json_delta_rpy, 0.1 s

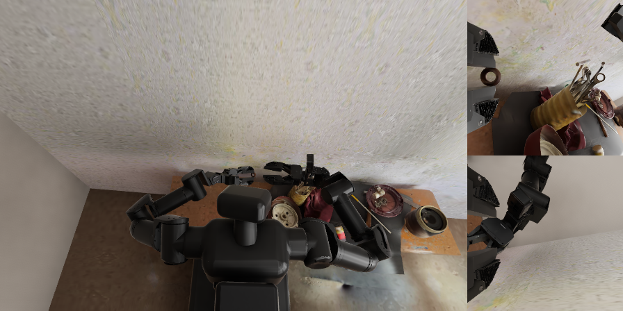R 360 -103 353, 13 99 -7, 97 -14 -18, 41. L 419 -50 201, 32 -83 -46, -83 -1 -56, 24. Camera -175 32 1387, 51 1 -86, 2 -100 0

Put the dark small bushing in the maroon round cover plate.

{"right": {"position": {"x": 0.0, "y": 1.3, "z": 4.8}, "rotation": {"roll": 0.8, "pitch": 1.2, "yaw": 1.7}}, "left": {"position": {"x": -3.2, "y": 1.5, "z": 12.3}, "rotation": {"roll": -3.4, "pitch": -3.6, "yaw": -0.8}, "grip": 0.00}}
